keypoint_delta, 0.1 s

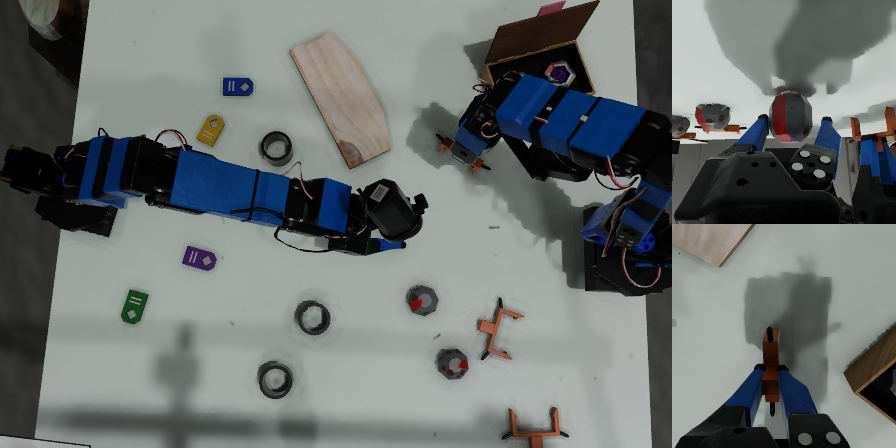R 169 676 213, 1 100 -2, 57 1 82, 11. L 74 686 106, 76 64 -11, 15 0 99, 47. Camera 722, 0 99 16, 100 0 0

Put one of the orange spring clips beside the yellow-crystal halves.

R497466502510500506498500488 L473474504504496503502496494
